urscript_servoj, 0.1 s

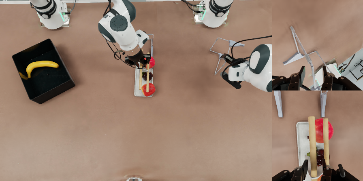R joints 48 29 7 -106 9 148 -131, 391 52 129, 0 26 -96, 4 96 26, 34. L joints 3 18 -3 -120 -5 93 35, 360 506 141, -71 -12 -70, -34 -81 48, 40. Camera 869 35 1044, -34 -1 -94, 0 100 -1
servoj([0.8309, 0.4980, 0.1164, -1.8572, 0.1498, 2.5757, -2.2854]) # right
rq_move(158) # right
servoj([0.0522, 0.3199, -0.0455, -2.0891, -0.0920, 1.6258, 0.6185]) # left
rq_move(140) # left

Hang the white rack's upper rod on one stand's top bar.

servoj([0.8308, 0.4983, 0.1164, -1.8564, 0.1491, 2.5726, -2.2859]) # right
rq_move(168) # right
